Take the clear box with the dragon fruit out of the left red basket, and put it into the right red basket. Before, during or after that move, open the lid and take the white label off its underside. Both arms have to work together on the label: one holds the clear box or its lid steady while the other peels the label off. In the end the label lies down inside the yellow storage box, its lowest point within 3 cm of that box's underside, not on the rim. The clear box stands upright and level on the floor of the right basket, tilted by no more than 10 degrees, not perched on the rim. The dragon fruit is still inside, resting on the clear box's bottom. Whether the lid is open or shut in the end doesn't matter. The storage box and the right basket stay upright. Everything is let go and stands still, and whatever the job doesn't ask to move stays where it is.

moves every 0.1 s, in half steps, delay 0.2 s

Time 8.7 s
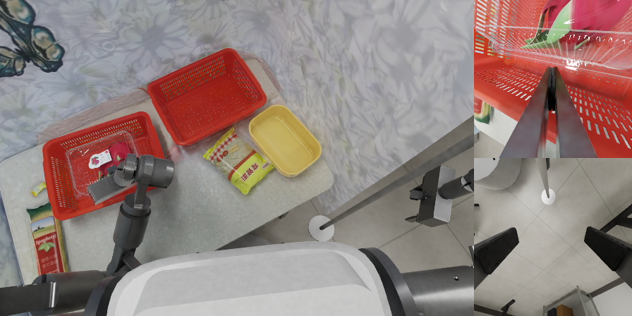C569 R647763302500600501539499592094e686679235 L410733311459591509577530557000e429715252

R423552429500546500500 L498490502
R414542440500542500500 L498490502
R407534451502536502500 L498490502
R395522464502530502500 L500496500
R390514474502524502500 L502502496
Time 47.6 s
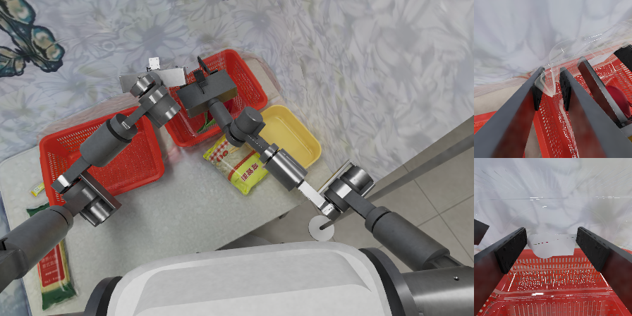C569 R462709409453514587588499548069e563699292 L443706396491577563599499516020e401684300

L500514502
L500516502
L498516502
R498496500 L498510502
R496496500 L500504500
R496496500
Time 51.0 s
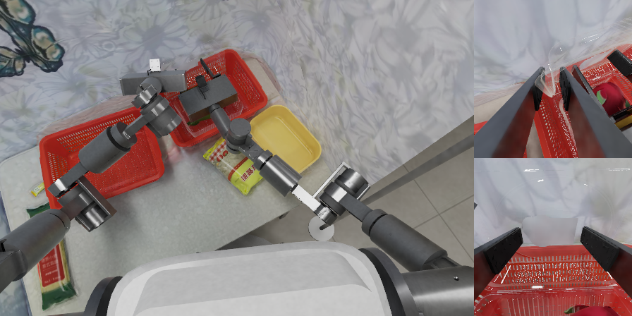C569 R462713410453505588588499547082e560699290 L442705397489570570599503512019e399687298

hold
hold
hold
hold
hold
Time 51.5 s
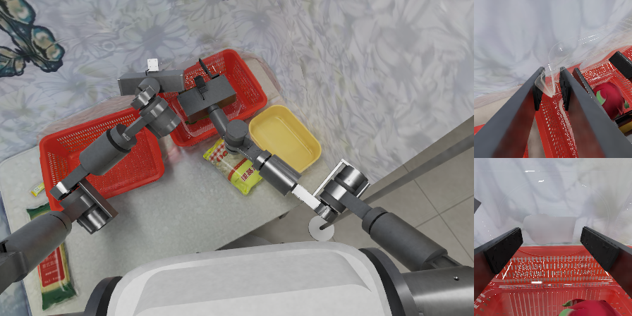C569 R461713410453505588588498547082e561698291 L441705397489569571599504512019e399688297

hold
R498496502
R495494506502498500500
R493492505
R493494505504498500500
R496496504e506494515
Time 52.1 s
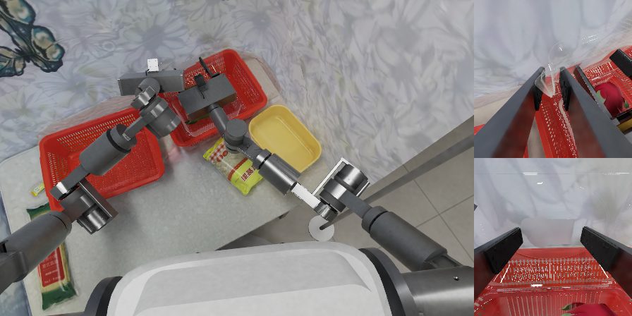C569 R461712411453504588588499547082e560698292 L441705397489569571599504512019e399688297

Re507498511
hold
hold
hold
R502500500500500500483
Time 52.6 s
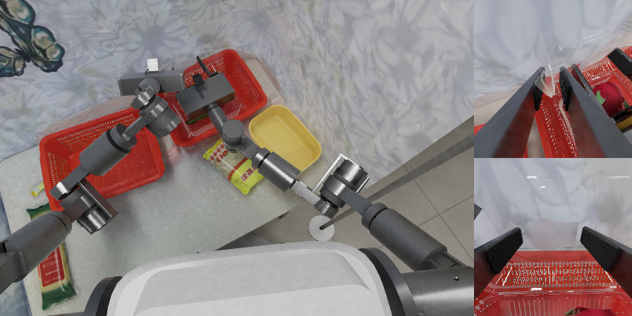C569 R460711411451502587587498549082e561697294 L441705397489569571599503513019e399688296

R502500500500500500483
R500500500500500500494
hold
hold
hold
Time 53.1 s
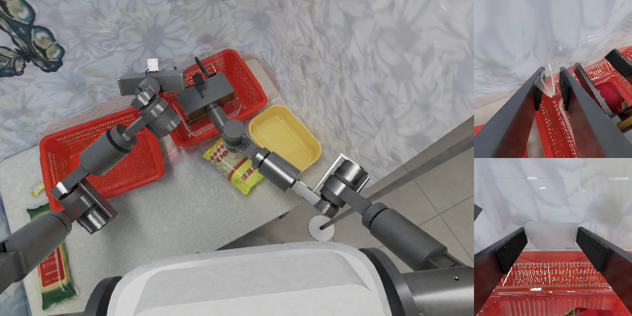C569 R460711411451502587587498549069e561697294 L441705397489569571599503512019e399688296

R500502500498500500488
hold
hold
hold
hold
hold
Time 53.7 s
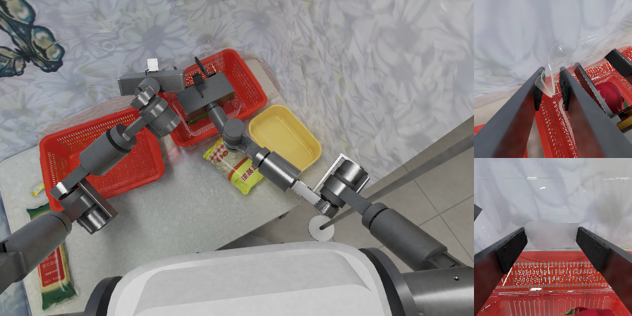C569 R460711411451503587587498549069e561697294 L441705397489569571599503512019e399688296

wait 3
L498500504500504500490
L495500508500508500490
L495500509500510502490
L493500509500510502490
L495500506500506500490e501506494
Le509508495
hold
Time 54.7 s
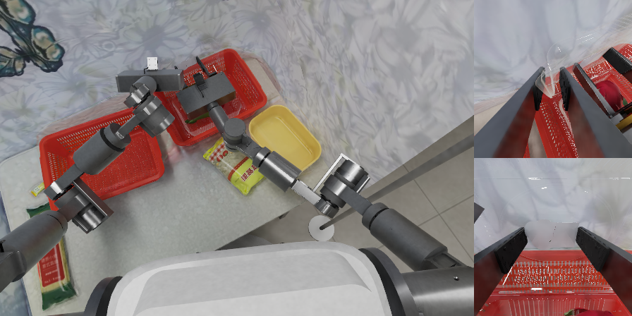C569 R460711411452503588588498548069e561697294 L442705399494570572600503505019e396688296

hold
hold
R500500498 L498500502500504500490
R502498498 L495500506500506500490
R502500498 L493498507500506502490
R500500496 L495500508500508502490
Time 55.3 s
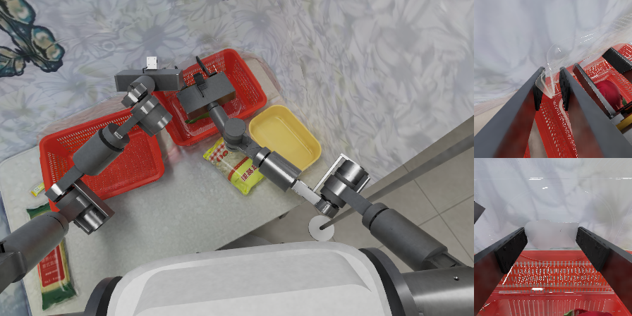C569 R461711411452503588588498548069e561697294 L442705399496570572600502503019e396688296

L496500504
Re509500509 L496500502
Re507498509
L496500502
hold
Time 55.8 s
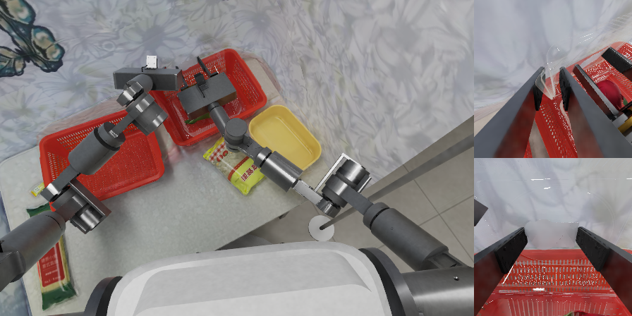C569 R461711411452503588588498548069e562697294 L442705400499570572600502499019e394688296

hold
R502500496 L496500502500502500490
R505500492 L494500501500506500490
R505500491 L490500501500508500490
R505500492 L488500501500508500490
R504500496 L492500501
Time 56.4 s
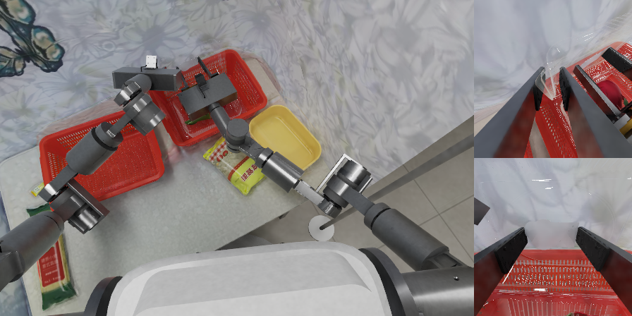C569 R462711410452503588588498548069e563698294 L442704400502570572600502496018e393688296

Re509500507 L494500501
Re507498509 L494500501
L494500501
L494500501
L494500501
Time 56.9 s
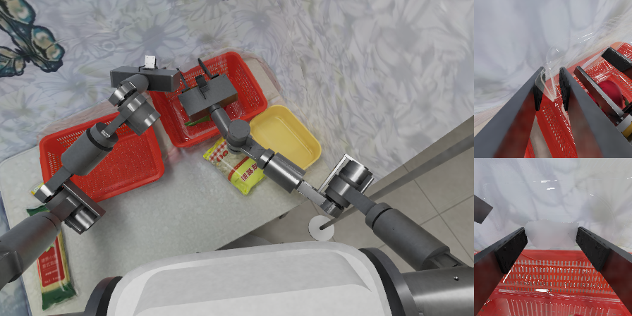C569 R462711409452503588588497548069e565699294 L442704400504570572600502492018e390688295

L494500501
L494500501
L494500501
L494500501
L494500501
L494500501
L494502501
L490500503
L485500506500504502490
L483502506
L481500506500506502490
L483500504
L488500503
L490500501
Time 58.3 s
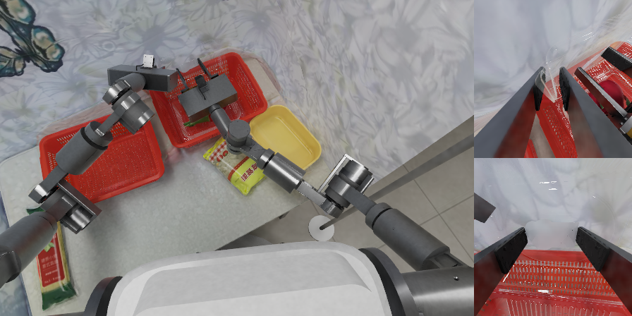C569 R462711409452503588587497548069e565699294 L441705400508570571599501488018e387687295

L490500501
L490500501
L492500501
L490500503
L490500503
L492500501
L490500501
L490500501
L492500501
L492500501
R506498503 L484500500
R511498505 L478500498
R508500505 L476502495
R504502502 L474502497
R506502503 L478502500
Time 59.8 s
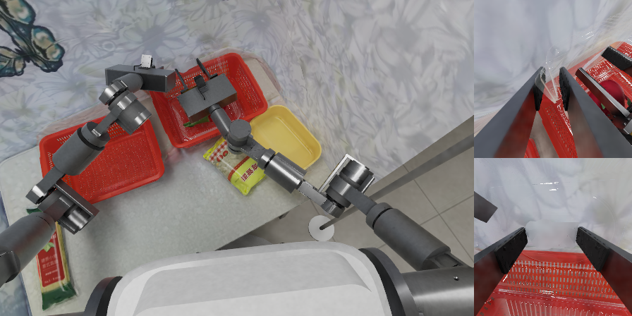C569 R461711408450503587587496550069e565699295 L440704400509570571599501488018e386687295

R506500503e507498509 L482502500
R508500503 L484502500
R508500505 L484500502
R508502505 L486500502
R508502505 L486502500
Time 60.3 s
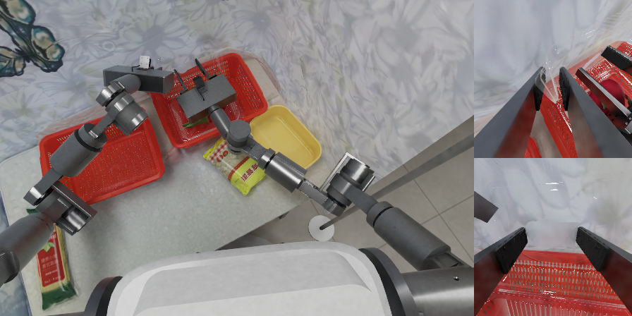C569 R460710408449503586586496551069e566699296 L439704399509569571599500487018e385688294

R508502505 L486502500
R508502503 L486502502
R508502503 L486502502
R508500505 L486502500
R508500505 L486500500
R506502503 L484502500
R506502503 L486502500
R508500505 L486502502
R508502505 L481502504500500502490
R508502505 L479502506500504502490
R508500503 L475502505500506502490
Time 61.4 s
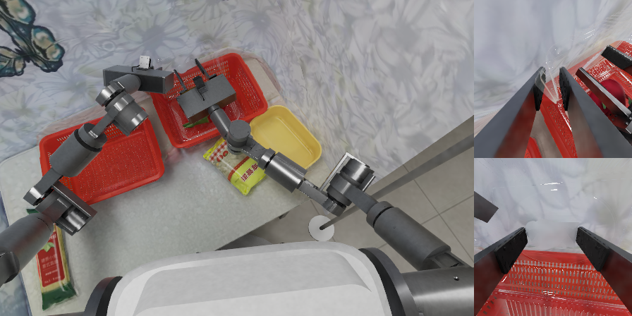C569 R460710408449503586586496551069e566699296 L439704399509569571599500486018e384688294

R509500505 L479500504500506500490
R509504505 L481502504
R509504505 L481502504
R509502507 L481502504
R509502507 L481502504
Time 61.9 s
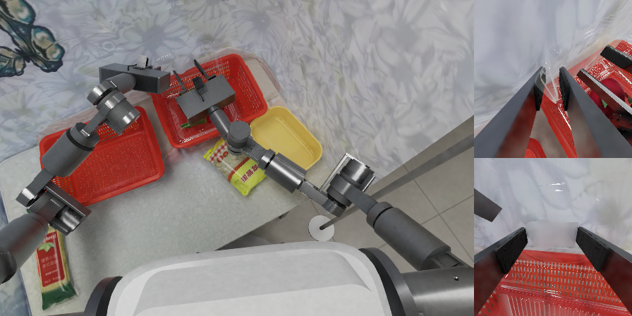C569 R460710407449502586586496551069e566699295 L438704400514569571598500481018e381687293

R509502505 L481502504
R509502505 L481502504
R509504507 L481502504
R509504507 L481502504
R509502505 L481502504
R509502505 L481502504
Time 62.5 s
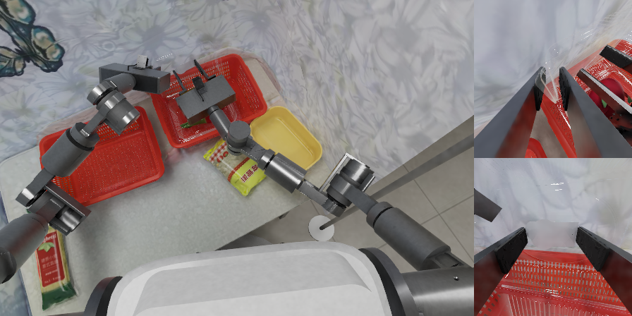C569 R459710407449502586586497551069e566699295 L438704400514569571598500481018e381687293

R509502505 L481502504
R509502505 L481502504
R509502507 L483502504
R511504507e487506476 L483502504
R509502505e469512454 L483502504
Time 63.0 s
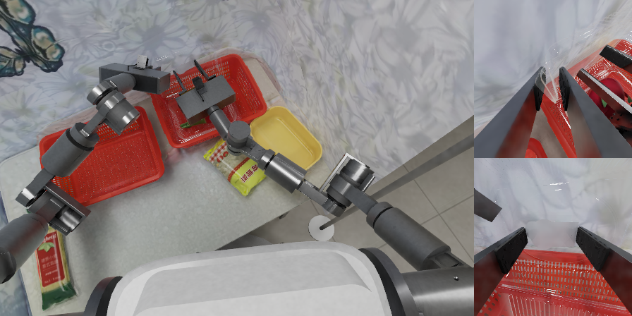C569 R459710407449503586586497551069e566699295 L438704400514569571598501480018e381687293

R510506503500502502494e497502492 L481502504
R511506505500504502495e495502491 L481502504
R511502509e507498509 L481502504
R511504505e495502491 L481502504
R513500508500502500507e509500507 L481502504
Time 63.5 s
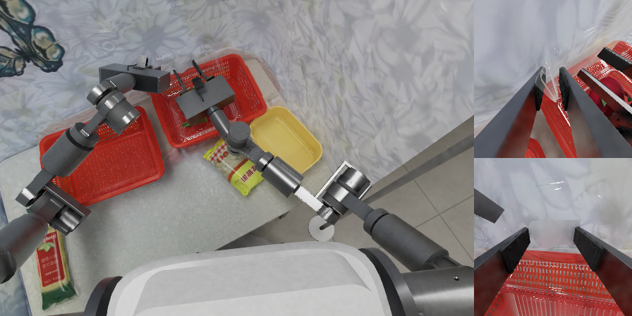C569 R459710407448501586586498552061e563700290 L438704400514569571598499481018e381687293

R511504505e497502494 L481502504
R511504509e507498509 L481502504
R509504505e495500493 L483502504
R511500509e507498509 L481502504
R509504505e495502493 L481502504
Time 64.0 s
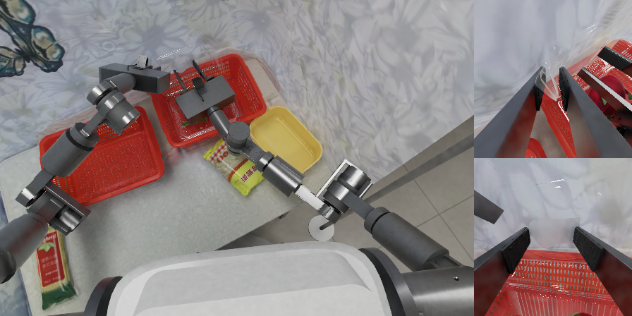C569 R459710407448501585585498552061e563700291 L438704400514569571598500481018e381687293

R511502507e507498509 L481502504
R509504505e495502491 L481502504
R511502507e507498509 L481502504
R509504505e497502492 L483502504
R511504507e507498509 L483502504
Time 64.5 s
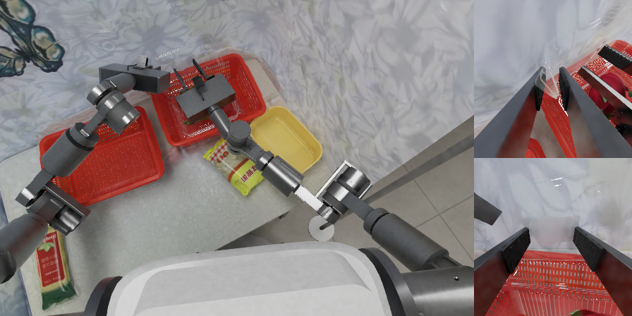C569 R459710407448501586586498552061e563700291 L438704400514569571598500480018e381687293

R510504503e497502492 L481502504
R511502507e509500509 L481502504
R509502505e495500493 L481502504
R513504510e509498509 L483502504
Re495500493 L465500506500492504490e492496499
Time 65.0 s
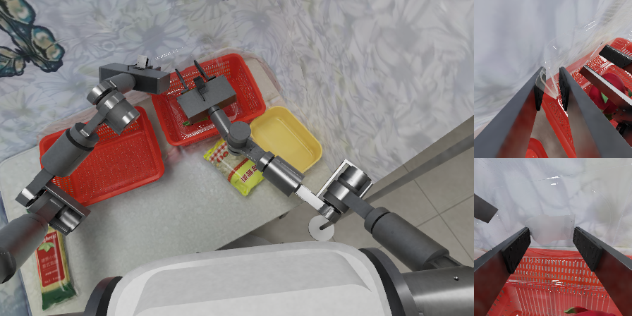C569 R462711409451502587587499549059e563700291 L438704400514569571598501480017e381687293

Re504498504 L488498501
R504502500e495502493 L488500501
Re505498507 L488500503
Re495500493 L488500503
R496502498e504498504 L488500501
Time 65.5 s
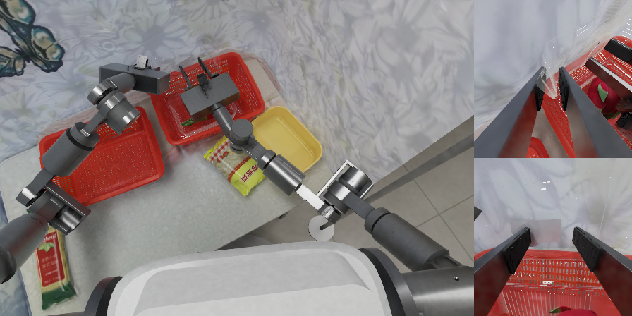C569 R463711410451502587587499549058e563700291 L437704400513570571598502480016e381687293

Re495500493 L488500501
Re505498507 L488500503
Re496500496 L488500503
Re505498507 L488500503
R498504498e493502491 L488500503
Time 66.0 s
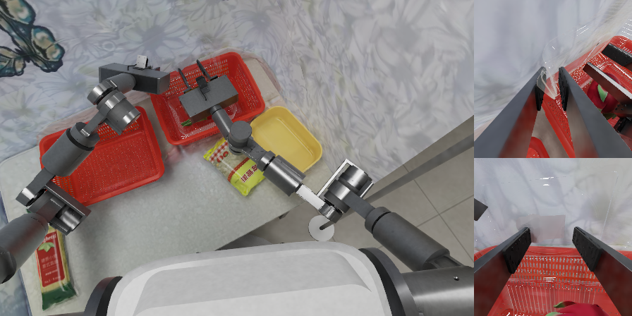C569 R462712409451502587587499549058e564700292 L437704400513570571598502480016e381687293

Re505498507 L488500501
R504500502e496500496 L488500501
Re505500507 L488500503
R498504498e495502491 L488500503
Re505498507 L488500503
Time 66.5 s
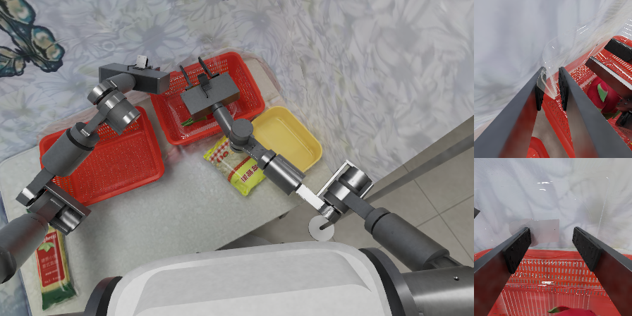C569 R463711410451502587587499549058e563700291 L437704400513570571598502480016e381687293

Re496500496 L488500503
Re505498507 L488500503
Re495502491 L488500501
Re505500507 L488500501
R498502496e495502491 L488500503
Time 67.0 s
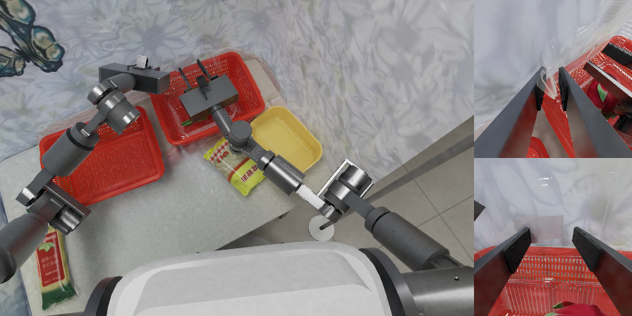C569 R463711410451502587587499549058e564700292 L437704400513570571598502480016e381687293

Re505500507 L488500503
Re496500496 L488500503
R504498504e505498509 L488500503
Re495500493 L488500501
Re505498507 L488500501
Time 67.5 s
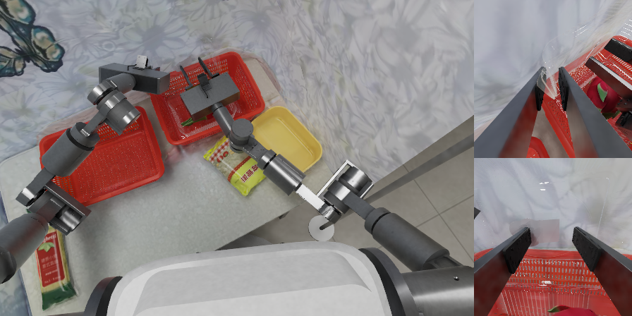C569 R463711410451502587587499549058e563700291 L437704400513570571598502480016e381687293

Re495502493 L488500503
R496502498e504498504 L488500503
Re495500493 L488500503
Re505498507 L488500503
Re495502493 L488500501
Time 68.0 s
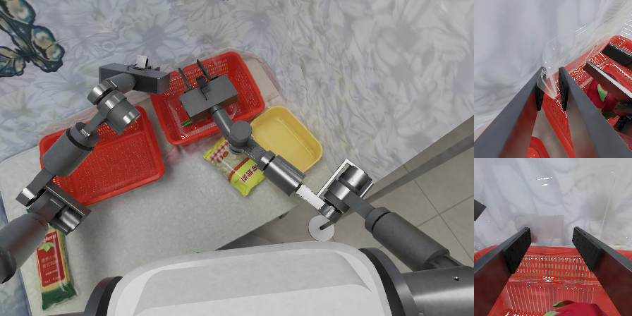C569 R463711410451502587587499549058e564700292 L437704400513570571598502480016e381687293

Re505498507 L488500501
Re495500493 L488500503
R504498504e505498507 L488500503
R496504496e495502491 L488500503
Re507498507 L488500503
